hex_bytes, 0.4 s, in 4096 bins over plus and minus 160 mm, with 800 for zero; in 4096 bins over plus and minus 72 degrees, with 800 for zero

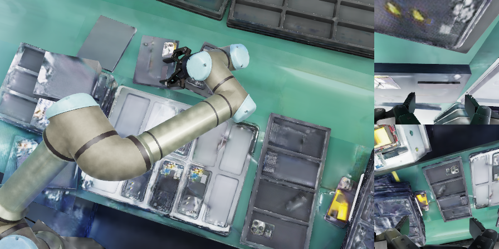R 249 961 -79, 27 88 38, -83 1 56, 88. L -78 1334 557, -74 66 12, -15 0 -99, 73. Camera 1383, 0 96 27, 100 0 0

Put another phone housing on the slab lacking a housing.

8008008008008008000008ABACF6A99B69399E7279
